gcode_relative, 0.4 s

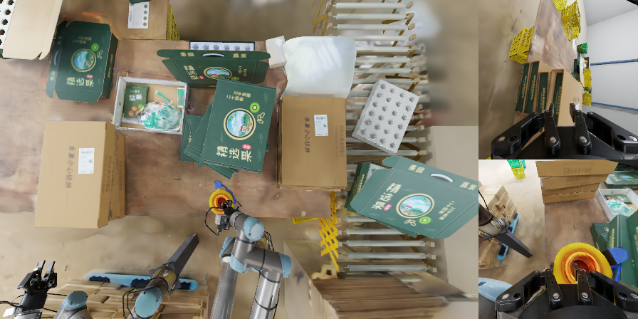R 312 -203 264, 22 44 -87, 90 -44 0, 44. L 371 581 375, 86 -9 -50, 50 -5 87, 40. Camera 448 -354 1225, 8 -3 -100, -34 -94 0

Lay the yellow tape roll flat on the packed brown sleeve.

T1 G91 G1 X45.1 Y97.4 Z48.2 A0.0 B0.2 C-2.8 S4.0
T2 G91 G1 X-0.4 Y0.1 Z-0.2 A0.0 B0.0 C0.0 S40.0
